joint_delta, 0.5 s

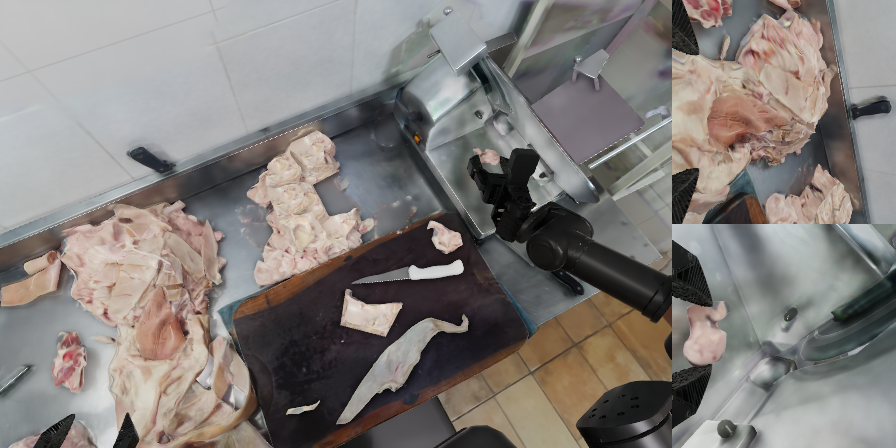R joints -8 -66 31 -95 -84 -4 -44, 540 -551 98, 76 -46 -47, -52 -86 0, 55. L joints 18 20 45 -133 -3 54 -71, 376 424 179, 75 -35 -57, -42 -91 2, 95. Camera 227 33 964, 34 -16 -93, -43 -90 0

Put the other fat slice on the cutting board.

R565412479335468469424460
